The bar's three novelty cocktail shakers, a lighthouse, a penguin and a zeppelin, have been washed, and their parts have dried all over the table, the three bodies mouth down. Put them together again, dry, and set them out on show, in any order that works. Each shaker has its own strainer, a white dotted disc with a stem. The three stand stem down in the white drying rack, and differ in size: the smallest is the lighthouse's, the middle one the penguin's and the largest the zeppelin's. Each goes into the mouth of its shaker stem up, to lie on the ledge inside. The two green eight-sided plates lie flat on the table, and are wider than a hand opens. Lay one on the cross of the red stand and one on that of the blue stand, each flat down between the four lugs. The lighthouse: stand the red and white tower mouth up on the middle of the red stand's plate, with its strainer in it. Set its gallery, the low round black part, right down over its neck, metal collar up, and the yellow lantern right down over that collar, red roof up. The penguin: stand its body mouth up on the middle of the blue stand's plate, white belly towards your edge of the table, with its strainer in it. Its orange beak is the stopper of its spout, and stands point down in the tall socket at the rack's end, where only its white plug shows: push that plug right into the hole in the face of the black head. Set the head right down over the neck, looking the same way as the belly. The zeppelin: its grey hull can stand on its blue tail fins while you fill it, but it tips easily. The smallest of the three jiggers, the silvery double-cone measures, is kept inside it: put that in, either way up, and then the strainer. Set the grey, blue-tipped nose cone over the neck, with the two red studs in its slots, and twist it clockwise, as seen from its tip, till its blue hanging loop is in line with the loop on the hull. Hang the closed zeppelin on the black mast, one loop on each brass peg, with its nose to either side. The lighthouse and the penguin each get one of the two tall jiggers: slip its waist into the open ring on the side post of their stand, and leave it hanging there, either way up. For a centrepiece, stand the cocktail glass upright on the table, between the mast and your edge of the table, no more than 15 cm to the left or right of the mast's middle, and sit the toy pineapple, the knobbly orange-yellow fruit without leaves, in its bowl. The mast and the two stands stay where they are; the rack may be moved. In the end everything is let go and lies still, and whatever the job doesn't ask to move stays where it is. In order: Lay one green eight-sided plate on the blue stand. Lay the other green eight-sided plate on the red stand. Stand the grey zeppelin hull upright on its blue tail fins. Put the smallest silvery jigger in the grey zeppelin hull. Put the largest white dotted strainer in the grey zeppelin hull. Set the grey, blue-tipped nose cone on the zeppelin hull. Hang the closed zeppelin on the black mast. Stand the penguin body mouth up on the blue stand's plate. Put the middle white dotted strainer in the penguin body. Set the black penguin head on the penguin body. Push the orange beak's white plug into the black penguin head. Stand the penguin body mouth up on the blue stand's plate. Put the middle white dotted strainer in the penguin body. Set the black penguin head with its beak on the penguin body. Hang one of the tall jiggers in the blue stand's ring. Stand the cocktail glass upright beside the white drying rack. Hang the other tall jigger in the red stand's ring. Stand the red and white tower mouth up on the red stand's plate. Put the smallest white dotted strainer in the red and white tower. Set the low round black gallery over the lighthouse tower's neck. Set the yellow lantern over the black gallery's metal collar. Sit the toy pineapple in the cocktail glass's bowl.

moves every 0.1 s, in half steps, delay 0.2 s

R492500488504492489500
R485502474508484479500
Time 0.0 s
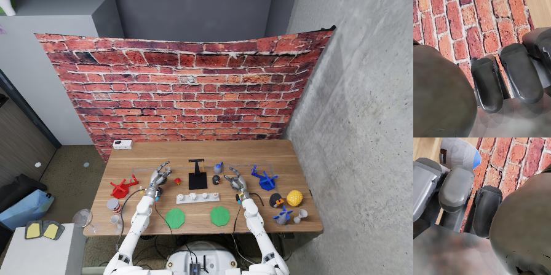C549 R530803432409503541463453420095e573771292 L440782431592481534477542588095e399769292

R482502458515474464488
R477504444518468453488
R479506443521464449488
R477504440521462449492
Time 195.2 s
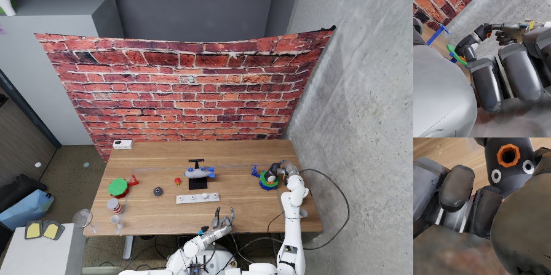C549 R605778429461588528423486438052e588760296 L523793371508473596597481486059e425779255

R492508498501500486490
R490510500499498485490
R490512498499498485490
R494510499498500487490
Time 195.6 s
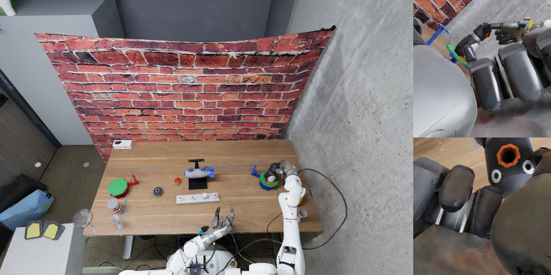C549 R604779429467590529422492438052e588761295 L523793371508473596597481486059e425779255

R494512499498500491490
R496514499499500494490
R496516497499500494490
R497516495
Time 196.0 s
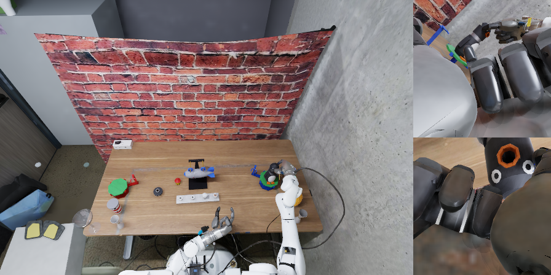C549 R604778429474592530421498438052e588761295 L523793371508473596597481486059e425779255

R495518495
R497516495
R497516495
R499516496
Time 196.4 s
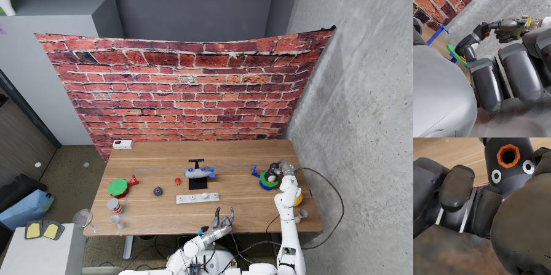C549 R604779429476592530422500438052e588761294 L523793371508473596597481486059e425779255

R499514496
R499514496
R499514496
R499514496
R499514496
R499514496
R499514496
R499514496
R499514496
R499514496
R500504498
R500492498
R500482500500500498490
R501468504504500499490
R501476504
R504486503
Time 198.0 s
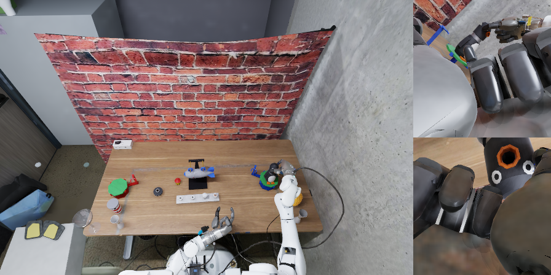C549 R603777429476593529422499438052e589760295 L523793371508473596597481486059e425779255

R502492502
R502494502
R502494502
R500496500
hold
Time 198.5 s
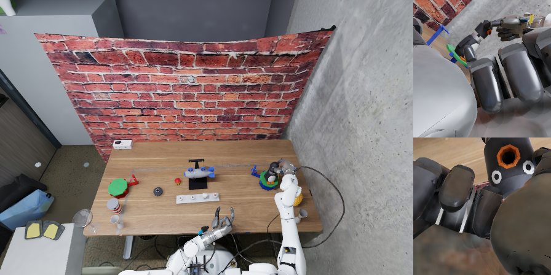C549 R604776429476592530421499438052e589760295 L523793371508473596597481486059e425779255

hold
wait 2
R496504497506500493490
R491508492511500486490
R486516487512498482490
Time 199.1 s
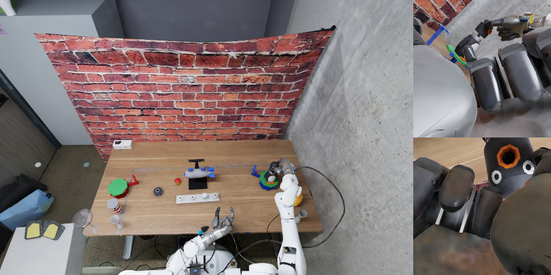C549 R604775429478592532421502438052e588761294 L523793371508473596597481486059e425779255

R484518487509498484490
R489520492504498491490
R493520496
R498514500
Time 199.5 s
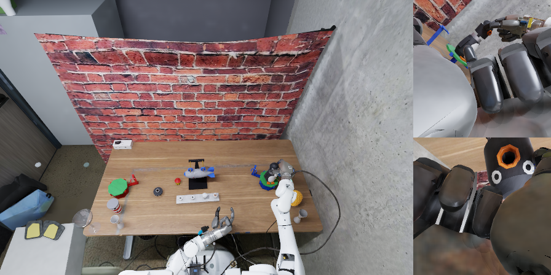C549 R602777427487591538422515439052e587764289 L523793371508473596597481486059e425779255

R502510502
R504508503500500502490
R505506505499500504490
R505504503496500507490
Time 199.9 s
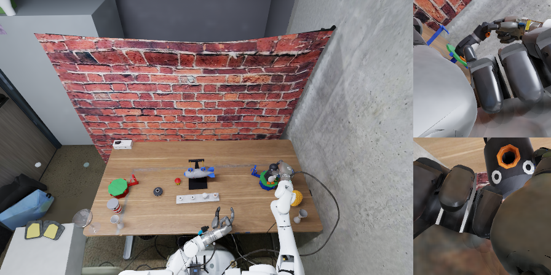C549 R602778428487592538423515438052e587764288 L523793371508473596597481486059e425779255

R505504503494500511490
R507502504491500513490
R509502506491502513490
R507502504496502509490
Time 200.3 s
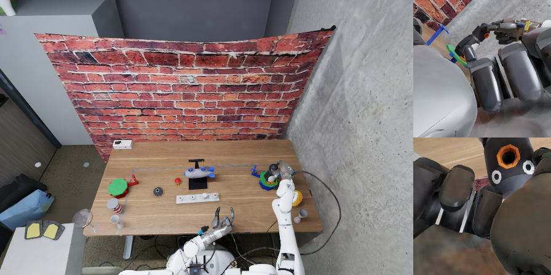C549 R603780428480592534422506437052e587763290 L523793371508473596597481486059e425779255

R504502503497500505490
R502506500497500505490
R502504502497500505490
hold
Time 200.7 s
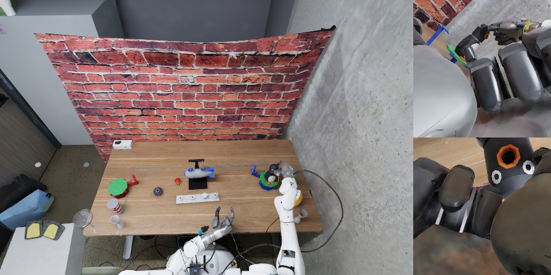C549 R604780428476592531422500438052e587762292 L523793371508473596597481486059e425779255

hold
hold
hold
R500502500 L500498502509500508500
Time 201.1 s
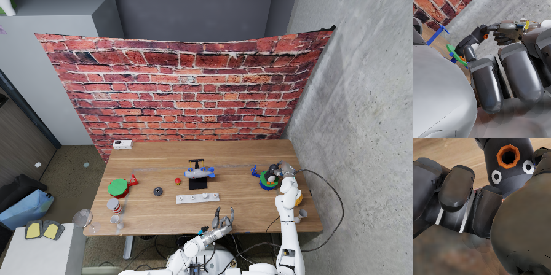C549 R604781428474592530422498438052e587762293 L523793371508473596597481486059e425779256

L497496504519502518500
R500504500 L492496509532504531500
R500506500 L487496512541506541500
R498506500498498500527 L485498513544506544496
R498504500498498500527 L487496514547504542500
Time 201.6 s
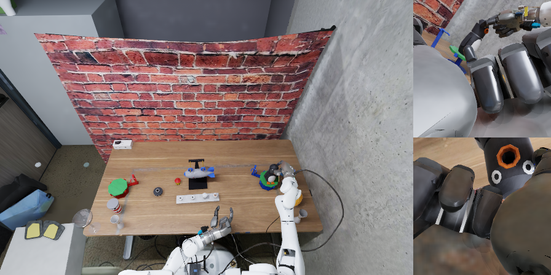C549 R604781429474592530422498438052e587762293 L522794371519457588598505482059e421779259

R500502500500500500520 L489496514547504542500
L489496514547506542500
R499492496 L489496516547506542495
R504482493 L490496518547508540495
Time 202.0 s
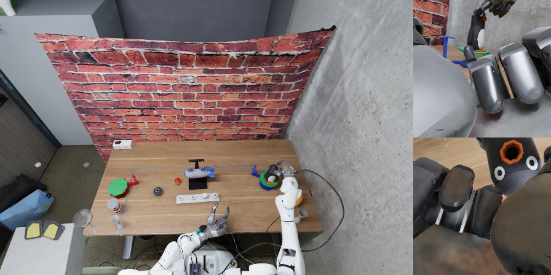C549 R604781429474592530422498438072e588762293 L519794374538439569590541486057e414779266

R510462490 L491496516547508540500
R513450486 L490500518549508541500
R507444485502498498500 L492500517547510540500
R501446486503498496500 L492500517547512540500
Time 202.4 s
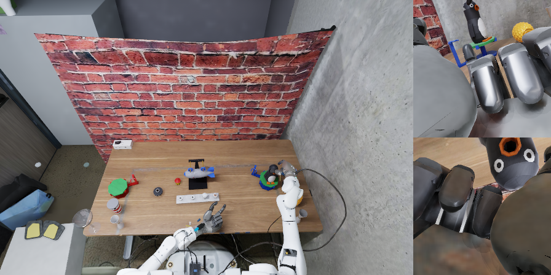C549 R605776426473592529422498437072e589760292 L517795377561434544573569501052e407776273

R468456487509492487500 L490500518547512540494
R439466490516486481500 L492500521547512540494
R405482485520480480500 L492502521547514540500
R390494480520480480500 L492502519547514540500
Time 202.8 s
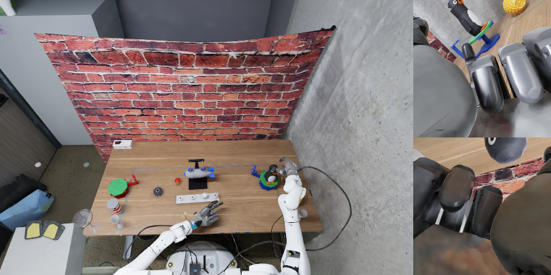C549 R600765425479591535426508433072e591760289 L515796380582446517550583522045e401773282

R381500474522480484500 L492506521547514540500
R380498469521478486500 L494506521545516540500
R385498464522480490500 L493504523545518542494
R388496461522482494500 L493506525545518542494
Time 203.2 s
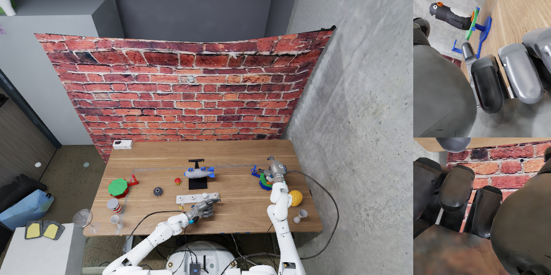C549 R578762421485587547438529427072e586766279 L514797384595471493529584547045e397769291

R387496454521484498500 L493506525545518542500
R388492451520484500500 L495508525543518541500
R390492447520484504500 L494508527542518543500
R395490444519484506500 L494506527542518543500
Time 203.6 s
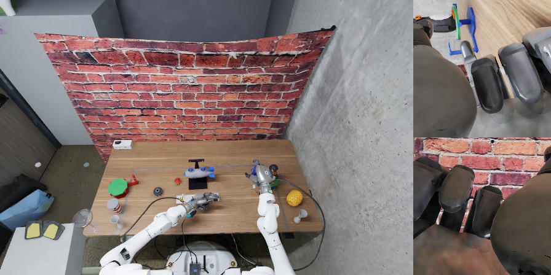C549 R557759413482578560447543427072e581770268 L511800389597507477512571569039e394763301

R398488440517486508500 L494506529542518545500
R399488436516486509500 L496508530542518545500
R399484434516486513500 L498508530540518545500
R404486431513486515500 L498510530539518547500
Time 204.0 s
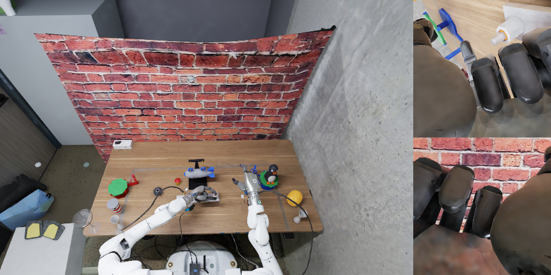C549 R537755402472567568452552429072e575772256 L510802395585545473501549587039e393756310

R406482430512486519500 L499510533539516547500
R409482426512486521500 L504510529539516547500
R426486440507490516500 L507516524537516546500
R446490454503492513500 L509522518537516546500
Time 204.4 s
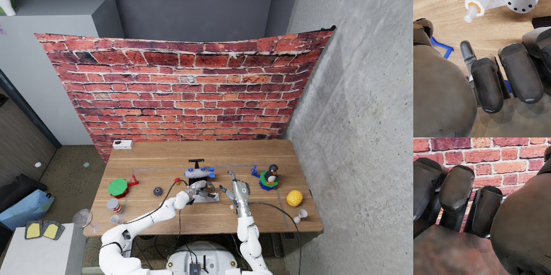C549 R518750389458555572452554430072e570772246 L508806403561578483499522598039e395750319

R473492474502496509500 L511522508529514539500e529492528
R490500490 L512522500521510529500
L509514498509506514500
L503506496
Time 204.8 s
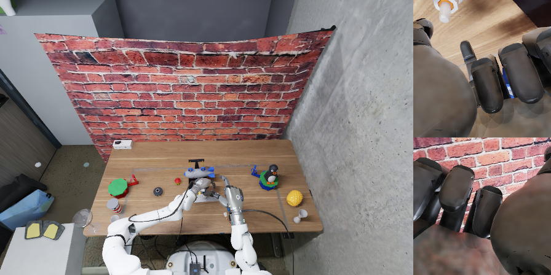C549 R512749383452552571451552430072e568772241 L509810406536593498504500600039e399748325

hold
hold
hold
hold
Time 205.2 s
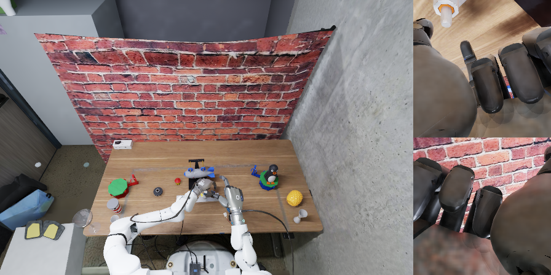C549 R511749383452552571451552430072e567771241 L509810405534594499506499600039e401748326

L506516501
L510532502502498500500
L515534497
L514530493
L511518498
L508512500
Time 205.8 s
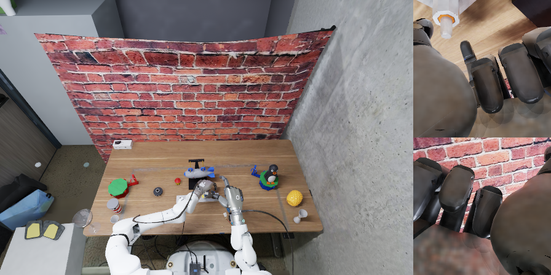C549 R511749383452552571451552430072e567771241 L511815406534594500505499600039e403750325

L506506499500500500462
L505502497500500500462
L505500497500500500494
L503502495498502500494
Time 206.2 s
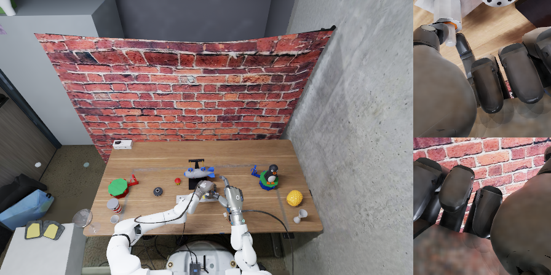C549 R511748383452551571451552430072e567771241 L511817406534594500505498600010e404750325

L503502495498502500494
L503494496
L503486496
L502474498
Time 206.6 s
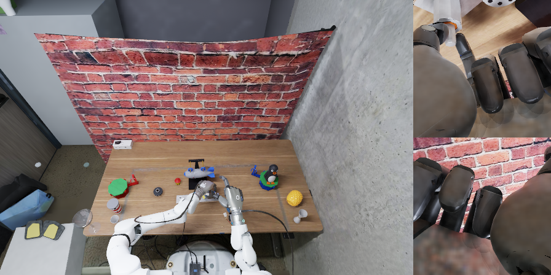C549 R511748383452551571451552430072e567771241 L511817406534594499505499600010e404750326

L504460503
L503452507
L503450507
L503452507
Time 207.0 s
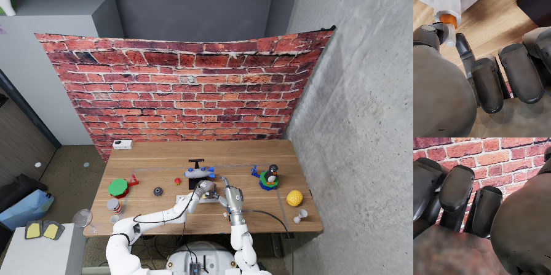C549 R511748383452551571451552430072e567771241 L511813404533594498506500600010e403748326

L501456504
L499472504
L499486504
L499496504
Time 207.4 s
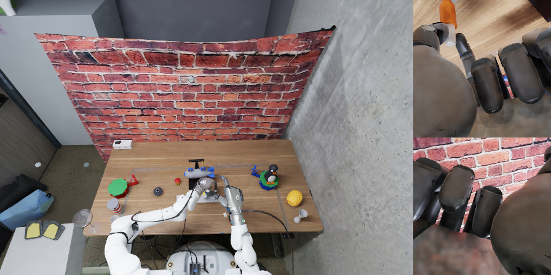C549 R511748383452551571451552430072e567771241 L512805405534594499506499600010e402746327

L499496504
L499498504
hold
hold
hold
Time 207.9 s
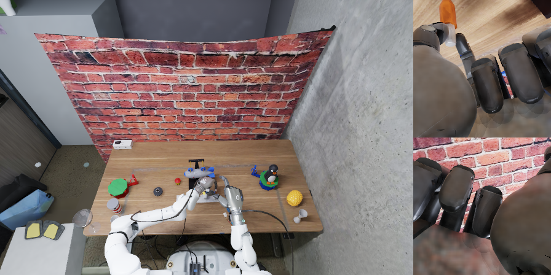C549 R511748383452551571451552430072e567772240 L512805405534594499506499600010e401746327

R470500486504502501463 L498490500490498490494
R442502472510502502463 L498482498479496481494
R436540462500498502490 L491468494467492471494
R450574463490496500500 L488458487457490461494
R474556478490496500500 L482448486456490456494
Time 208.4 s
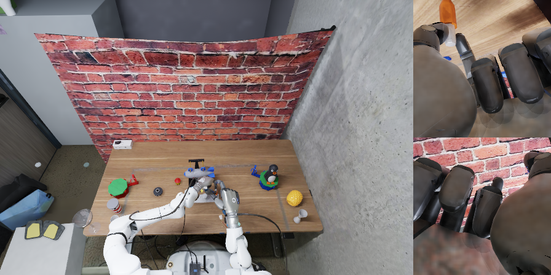C549 R504750379453548574450555433035e564772239 L512802404546588486504514599010e399746325

R489524492 L481444484457492452494
R498502498 L473444480457494450494
L469444479459494451494
L466442479461494449494
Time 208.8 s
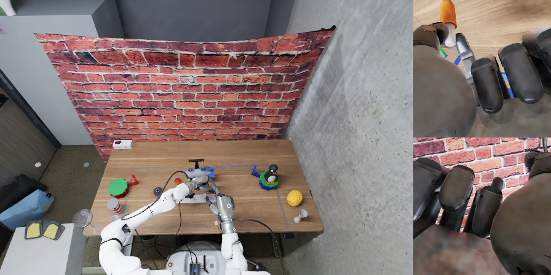C549 R501757376452552571451552430035e563771236 L510792399569563466508540591010e393747320

L464442474464494448494
L459444473466494448494
L459444471466496446494
L457442471469496443494
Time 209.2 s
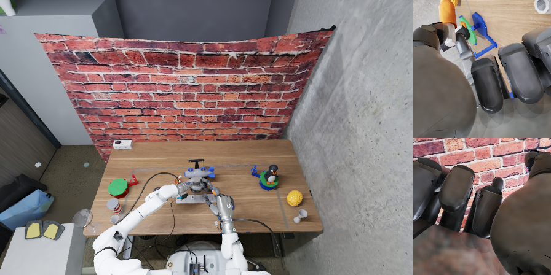C549 R501757376452552571451552429035e564771236 L503777393588516456527559576010e387751310

L453442470471494443494
L458458475477494454494
L467472483484496466494
L482488490491498484494
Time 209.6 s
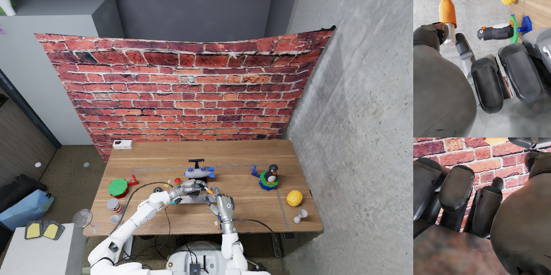C549 R501757376452552571451552429035e564771236 L494764388587473459549558565010e384755300

L495500497
hold
hold
hold
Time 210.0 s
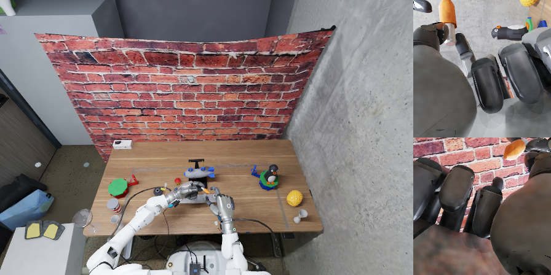C549 R501757376452552571451552429035e563771236 L492762387585465461552557564010e384757296

R492508511500504500500
R484514519498506500500
R481514521
R485508515498502500500
R491508513
R491508513
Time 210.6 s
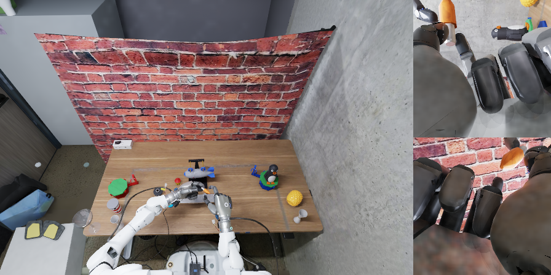C549 R498759379454553571450551430035e560773238 L492762387585465461552557564010e384757296

R491508513
R491508513
R494506511
R494506509
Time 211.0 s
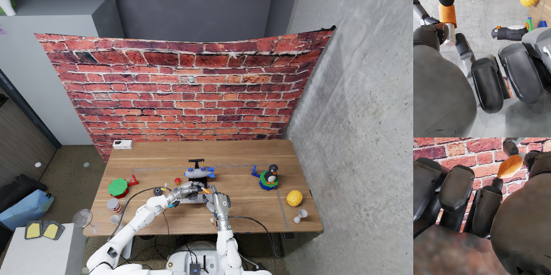C549 R496761381454553571450551430035e558774240 L492762387585465461552557564010e384757296

R497502505500502500463
R498502502500502500463
R500500502500500500490
R500500502500500500490
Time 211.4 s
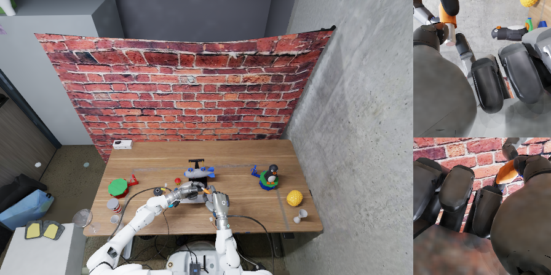C549 R496761382455553572449551430014e557775242 L492762387585465461552557563010e384757296

R500500500500500500490
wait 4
L500500500500500500527
L500500500500500500527
L500500500500500500516
hold
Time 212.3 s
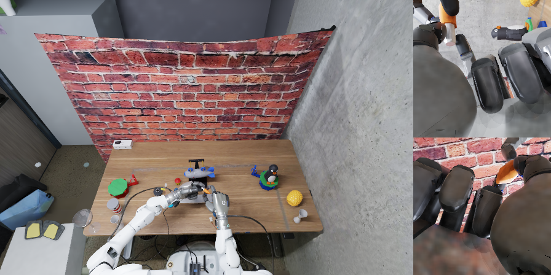C549 R496761382455553572449551430014e557775242 L492762387585465461552557564029e384757296

hold
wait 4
L493498507
L485498515
L472498529
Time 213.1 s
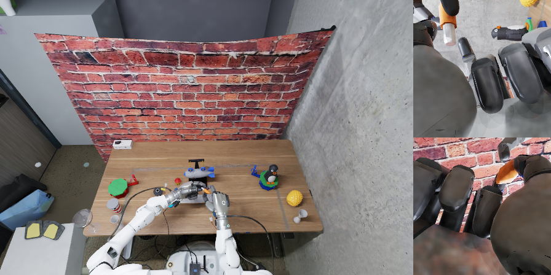C549 R496761382455553572449551430014e557775242 L492762387585465461552557563030e384757297

L462496537
L459494541
L459494541
L496492542499506504500
